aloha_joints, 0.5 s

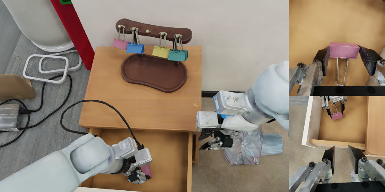R joints 53 62 -92 66 60 -17 -71, 578 -66 536, -4 47 -88, 100 8 0, 25. L joints -46 -55 104 -84 -79 30 30, 556 103 349, 13 -36 -93, -93 -37 1, 50. Camera 301 -27 1285, 49 14 -86, 5 -99 -13
[-0.798, -0.966, 1.820, -1.466, -1.370, 0.519, 0.526, 0.50, 0.922, 1.082, -1.602, 1.150, 1.052, -0.299, -1.235, 0.25]

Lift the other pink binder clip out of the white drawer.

[-0.738, -1.097, 1.846, -1.332, -1.216, 0.336, 0.703, 0.35, 0.922, 1.082, -1.602, 1.150, 1.052, -0.299, -1.235, 0.26]
